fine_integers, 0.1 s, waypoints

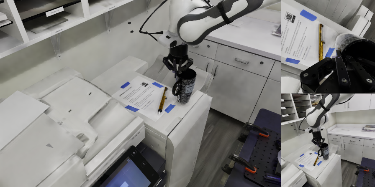R 551 -16 153, -4 -1 -100, -92 -39 4, 7. Camera 220 717 744, 44 -60 -66, -82 -58 -2
55142,-1628,15264,25904,-17215,-352,685

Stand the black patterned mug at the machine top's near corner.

54958,-1636,14267,25967,-17139,-327,3598
